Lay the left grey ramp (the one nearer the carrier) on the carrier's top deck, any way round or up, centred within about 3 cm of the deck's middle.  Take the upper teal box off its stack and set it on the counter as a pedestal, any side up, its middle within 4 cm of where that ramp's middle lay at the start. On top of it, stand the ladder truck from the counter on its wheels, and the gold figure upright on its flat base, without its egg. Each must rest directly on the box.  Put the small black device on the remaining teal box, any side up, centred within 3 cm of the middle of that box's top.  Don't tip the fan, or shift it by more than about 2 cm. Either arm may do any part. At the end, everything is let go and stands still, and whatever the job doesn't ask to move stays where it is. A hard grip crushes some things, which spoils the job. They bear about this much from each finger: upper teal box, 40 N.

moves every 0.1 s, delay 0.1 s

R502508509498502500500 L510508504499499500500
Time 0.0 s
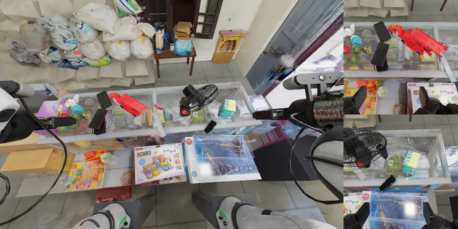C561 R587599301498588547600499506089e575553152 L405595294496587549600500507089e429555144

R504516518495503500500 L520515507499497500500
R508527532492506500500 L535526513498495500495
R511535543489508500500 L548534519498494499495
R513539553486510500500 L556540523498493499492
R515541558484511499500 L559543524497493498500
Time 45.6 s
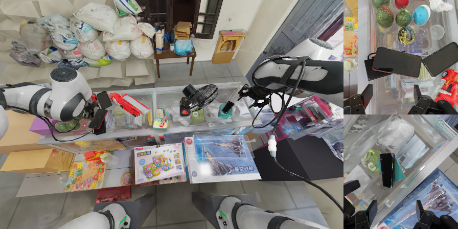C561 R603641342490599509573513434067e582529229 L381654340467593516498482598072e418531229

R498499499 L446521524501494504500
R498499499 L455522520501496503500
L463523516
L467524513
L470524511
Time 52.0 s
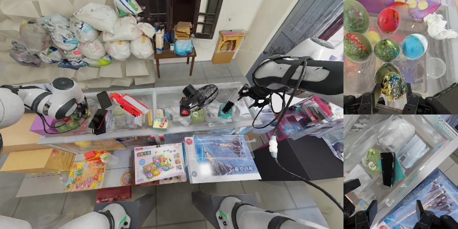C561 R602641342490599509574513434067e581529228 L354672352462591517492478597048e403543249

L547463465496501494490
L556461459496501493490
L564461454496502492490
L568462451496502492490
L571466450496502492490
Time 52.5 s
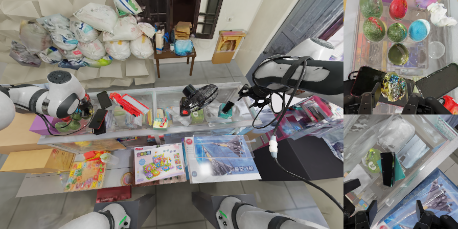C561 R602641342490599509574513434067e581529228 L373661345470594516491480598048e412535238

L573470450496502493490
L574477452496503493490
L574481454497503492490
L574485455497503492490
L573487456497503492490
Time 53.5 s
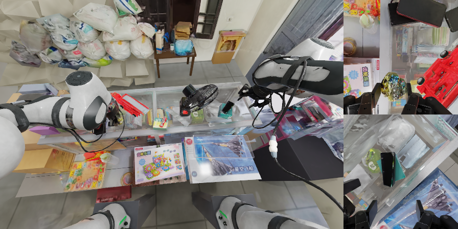C561 R602641342490599509574514434067e581529228 L429651324492599513491486599047e430527212

L572496471498502494490
L573500478498501497490
L573504483
L573508492
L572512501
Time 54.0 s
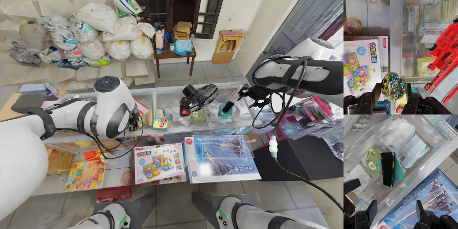C561 R602641342490599509574514434067e581529228 L457652317496599513493487599047e433528210

L560516516
L550520528
L531522539497500498490
L518523546497500497490
L506522547497500497490
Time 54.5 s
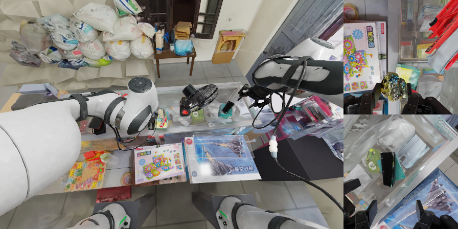C561 R602641342490599509574514434067e581529228 L474656325496599514493486599047e433530223

L499521546497500498490
L498520536
L500519525
L503518514
L504517508
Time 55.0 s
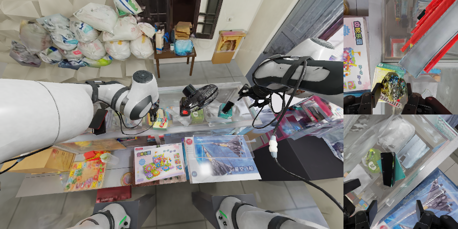C561 R602641342490599509574514434067e581529228 L473664337497599511492488599047e430534239

L504517504
L505517502
L504512501
L504507501
L503502502
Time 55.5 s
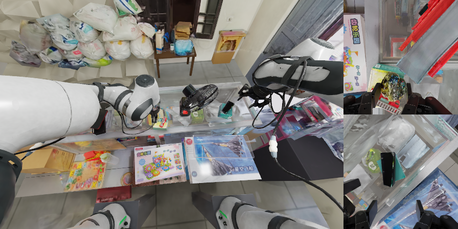C561 R602641342490599509574514434067e581529228 L474670337498599511492489599047e429537244

L502499502
L501498503
L501498502
L501499502
L501499502
L501499502
L501499502
L502499501
L502499501
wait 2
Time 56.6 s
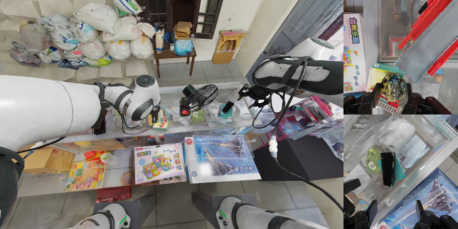C561 R602641342490599509574514434067e581529228 L474670338498599511492488599047e429537244

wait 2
L501503500
L502506500
L503508500
L503509500
L502506500
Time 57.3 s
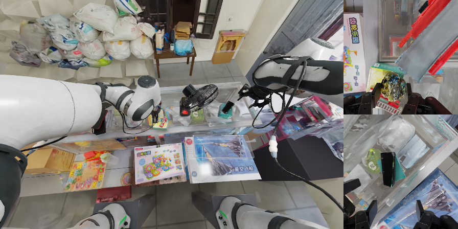C561 R602641342490599509574514434067e581529228 L475671338497599511492489599047e429537245

L501504501
L501502501500500500518
L501501501501500500518
L501501500500500500518
L501502500500500500514
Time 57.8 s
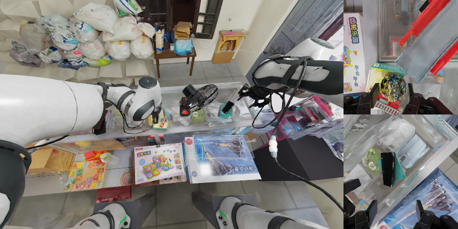C561 R602641342490599509574514434067e581529229 L475672338497599511492489599064e430538246

hold
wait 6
L500491500
L500482500
L499474499
L498468496
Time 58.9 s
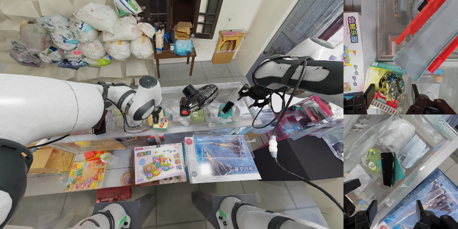C561 R602641342490599509574514434067e582529229 L476671340497599512492488599066e430538245

L498462488
L498457482
L496451470
L493447461
L484448451
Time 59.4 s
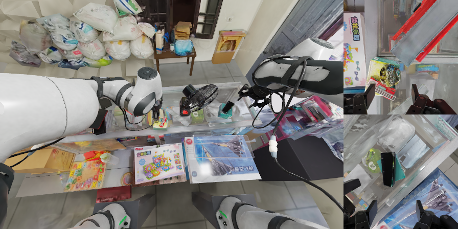C561 R602641342490599509574514434067e582529229 L478658338498599512491488599066e431534237

L475452444
L467458441
L462463440
L463470445
L466475450
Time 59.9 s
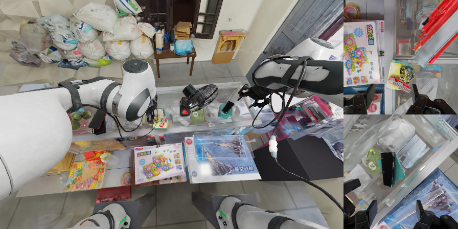C561 R602641342490599509574514434067e582529229 L471643324497599511492489599066e434528216

L475484462
L484491472
L491497479
L495500483
L497501485
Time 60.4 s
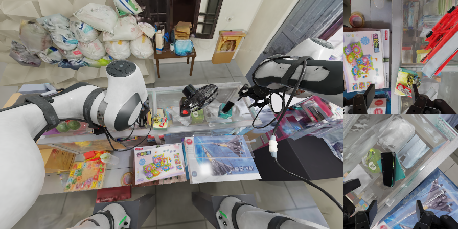C561 R602641342490599509574514434067e582529229 L465639318495599512492487599066e435527204

L497500486
L497500486
L497500486
L497500486
L497500486
L497500486
L497499487
L497497490
L497497494
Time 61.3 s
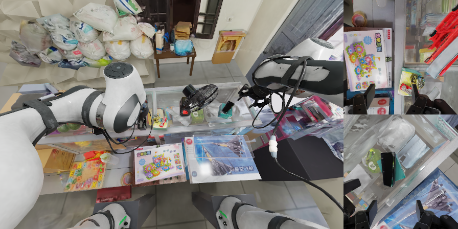C561 R602641342490599509574514434067e582529229 L465640315497599511492489599066e435528202

L499497496
L500498497
L500499498
hold
hold
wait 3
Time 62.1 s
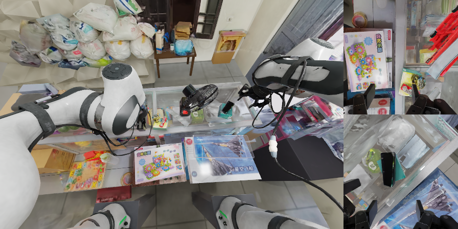C561 R602641342490599509574514434067e582529229 L465639315497599511492489599066e435528201

hold
hold
hold
hold
hold
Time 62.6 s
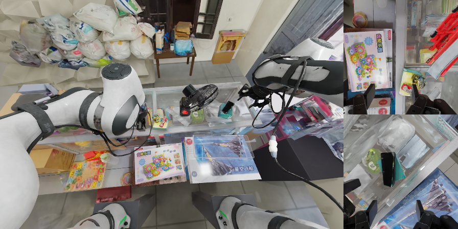C561 R602641342490599509574514434067e582529229 L465639314497599511493489599066e435528200

hold
hold
hold
hold
hold
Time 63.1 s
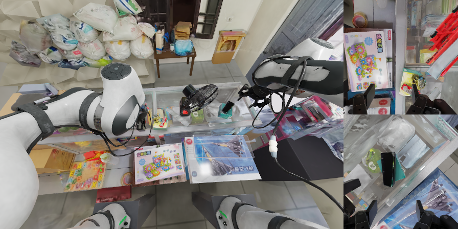C561 R602641342490599509574514434067e582529229 L465639314497599511493489599066e435528200

hold
hold
hold
hold
hold
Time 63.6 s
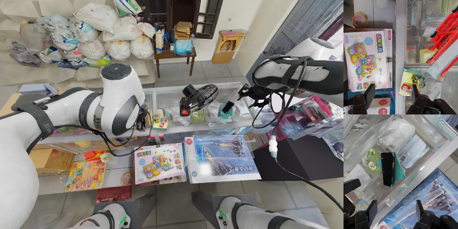C561 R602641342490599509574514434067e582529229 L465639314497599511493489599066e435528200

done
